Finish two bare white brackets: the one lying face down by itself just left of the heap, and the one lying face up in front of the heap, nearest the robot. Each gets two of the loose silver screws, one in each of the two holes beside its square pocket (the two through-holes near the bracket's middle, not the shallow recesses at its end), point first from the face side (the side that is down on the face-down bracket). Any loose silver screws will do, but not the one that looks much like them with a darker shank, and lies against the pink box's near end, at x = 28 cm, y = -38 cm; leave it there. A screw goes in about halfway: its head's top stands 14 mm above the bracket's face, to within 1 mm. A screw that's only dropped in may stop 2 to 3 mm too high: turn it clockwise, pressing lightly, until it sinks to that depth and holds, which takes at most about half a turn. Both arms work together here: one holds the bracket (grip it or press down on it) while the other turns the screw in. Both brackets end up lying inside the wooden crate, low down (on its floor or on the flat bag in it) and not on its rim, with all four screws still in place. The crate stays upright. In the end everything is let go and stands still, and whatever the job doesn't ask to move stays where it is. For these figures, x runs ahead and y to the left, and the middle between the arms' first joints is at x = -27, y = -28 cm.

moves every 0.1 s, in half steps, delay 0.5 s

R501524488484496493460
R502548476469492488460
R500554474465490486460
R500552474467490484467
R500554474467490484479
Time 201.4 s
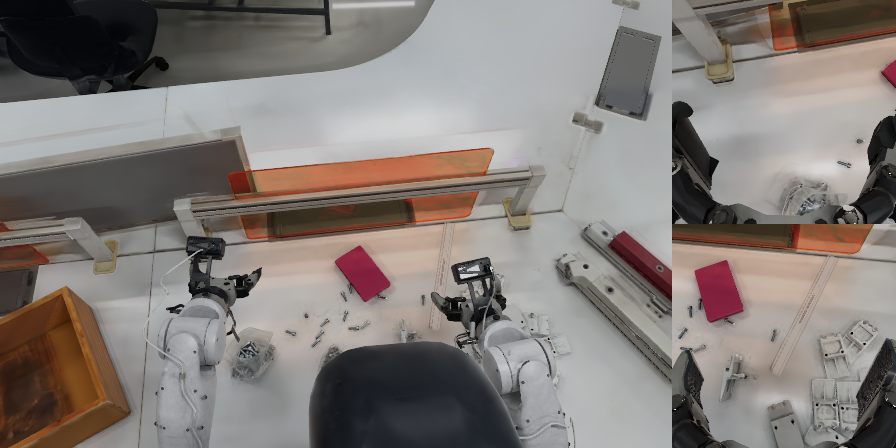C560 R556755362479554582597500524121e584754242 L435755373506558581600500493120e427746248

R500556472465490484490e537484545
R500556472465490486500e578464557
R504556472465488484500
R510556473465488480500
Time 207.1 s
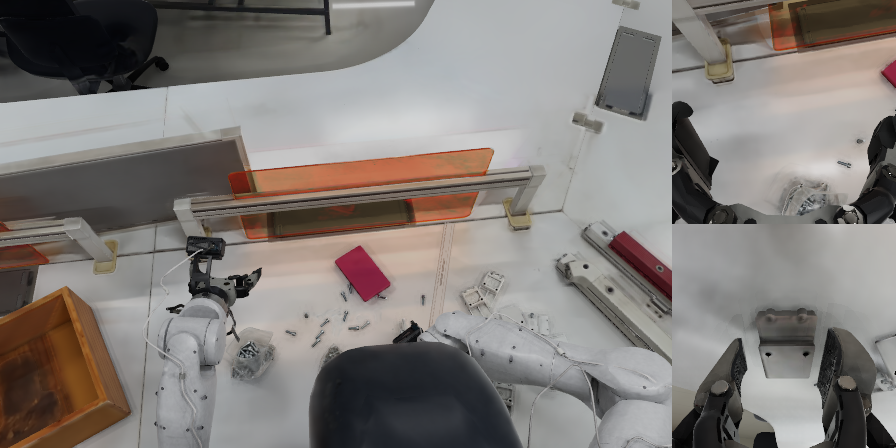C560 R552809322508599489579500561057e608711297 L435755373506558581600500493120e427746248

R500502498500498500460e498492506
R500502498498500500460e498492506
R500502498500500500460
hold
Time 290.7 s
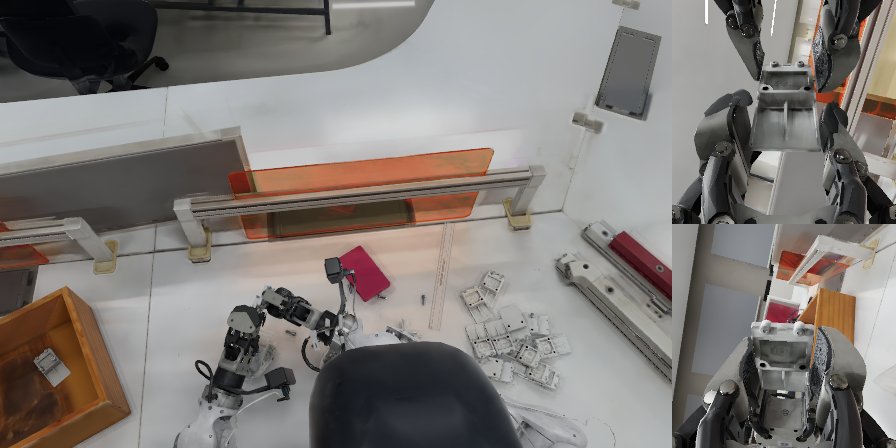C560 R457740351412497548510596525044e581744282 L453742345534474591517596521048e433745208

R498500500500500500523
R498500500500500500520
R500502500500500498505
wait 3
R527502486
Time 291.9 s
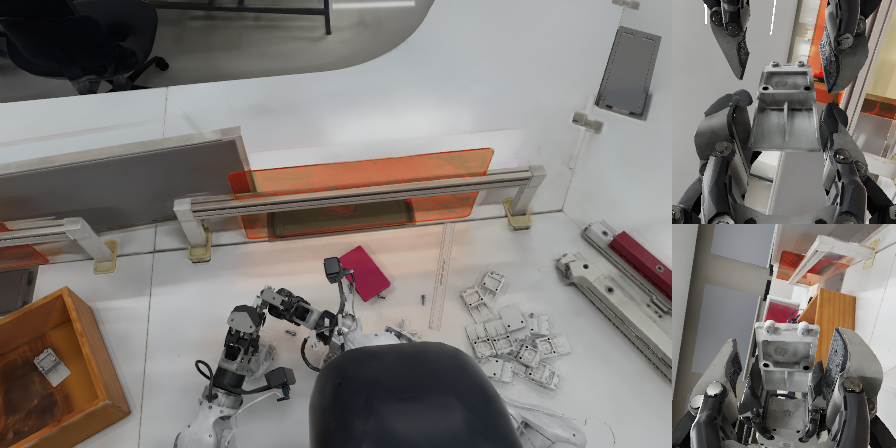C560 R457739350412497547510596525065e582744281 L453742345534475591517596521048e433745208

R500500498598500446481e514472531
R500500500596502446492
R500502502596502446500
R512502495563490458500
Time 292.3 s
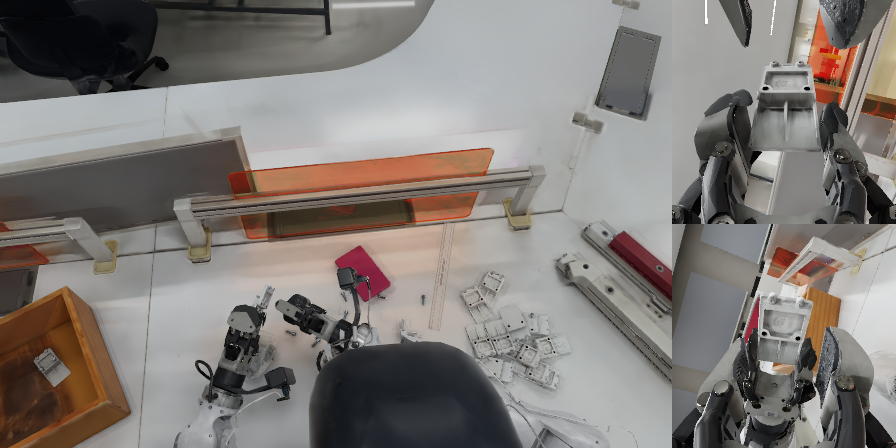C560 R464740347412498548522587544044e590742280 L453742345534475591517596521048e433745208

R527508492526482468500
R538518501514480469500
R538524503514480469500
R539534511514480467500e527470510
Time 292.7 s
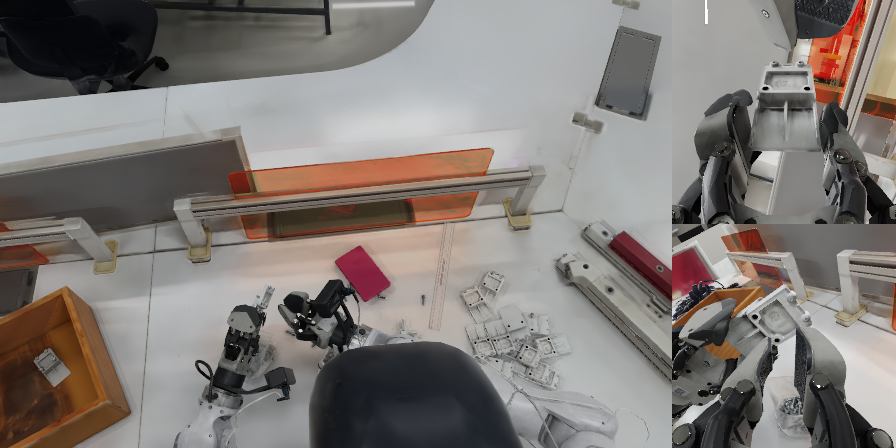C560 R464740347412498548546523586016e594736287 L453742345534475591517596521048e433745208

R539540515514480467500e519474509
R542546527514482469500
R542552529514482469500
R540560529512482469500
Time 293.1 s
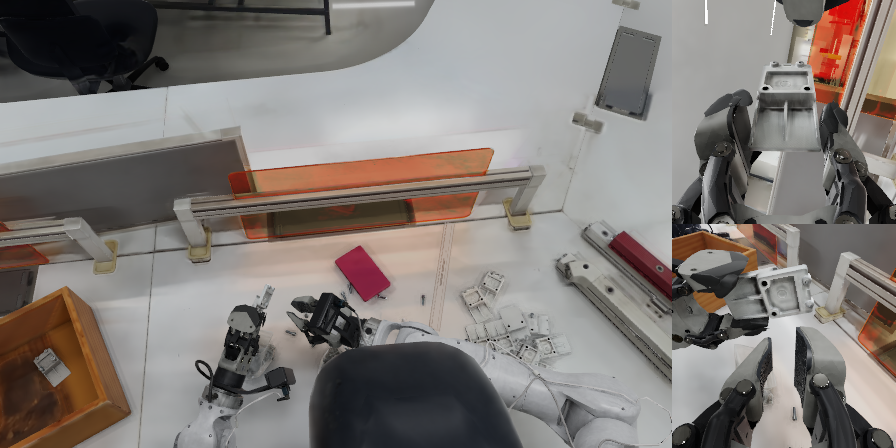C560 R469743345407511536535492593016e600727292 L453742345534475591517596521048e433745208

R538562531512482471500
R524540524509490483500
R519538519507490482500
R521554519510484477500
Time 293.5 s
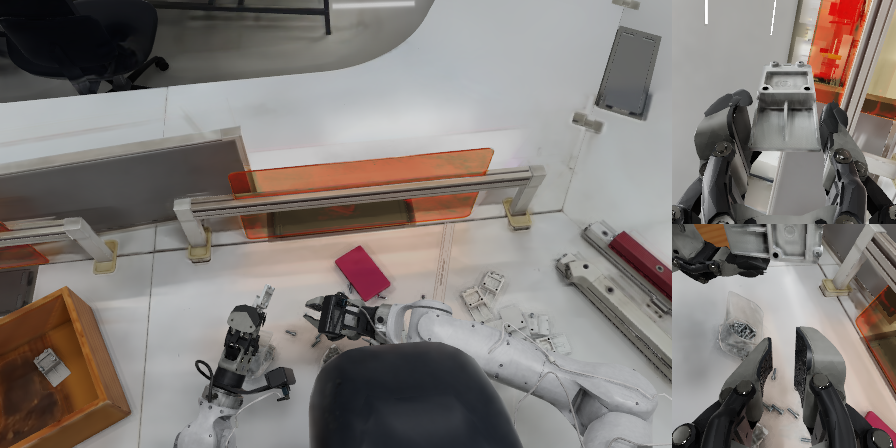C560 R476752347407529523516477596016e604721294 L453742345534475591517596521048e433745208

R519542521509488481500
R517544521507488480500
R519554521510484477500
R517544521507488482500
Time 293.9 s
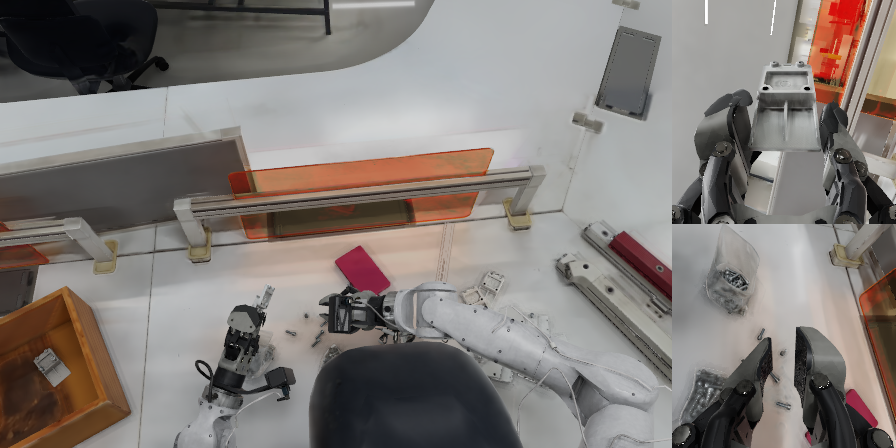C560 R483763351412544516501468595016e603717298 L453742345534475591517596521048e433745208

R513544521507488480500
R515558523512484475500e459500519
R509544517507488482500e467500514
R507546516507488480500
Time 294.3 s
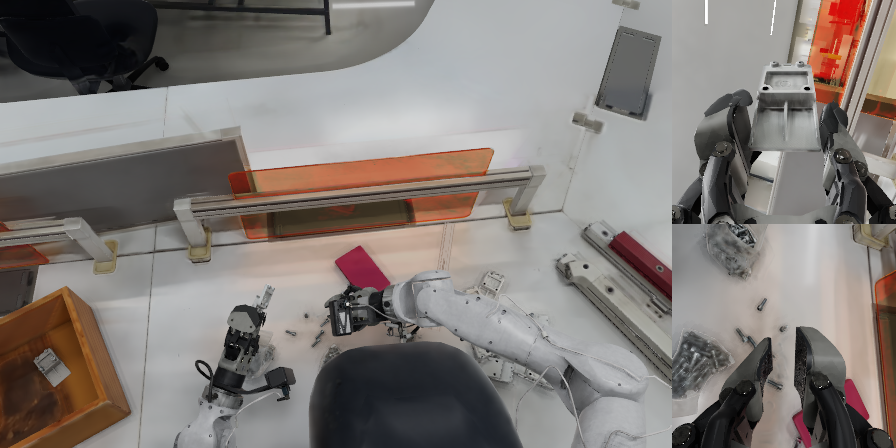C560 R487773355418557509485463592016e599716301 L453742345534475591517596521048e433745208

R507556518512482475500
R503540514507488482500
R499532512505490484500
R499536512507488480500
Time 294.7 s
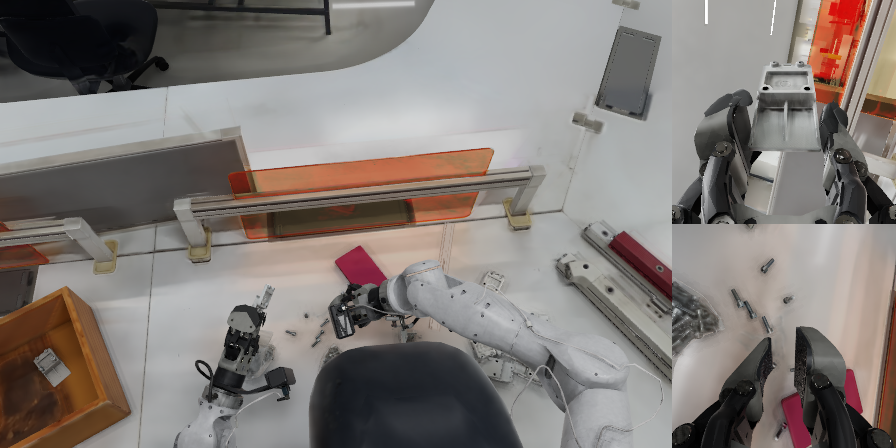C560 R490783359427568506470461587016e592715305 L453742345534475591517596521048e433745208

R495536508507488482500
R498522506505492488500
R498518506505494488500e469484510
R496518504505492490500e467482512
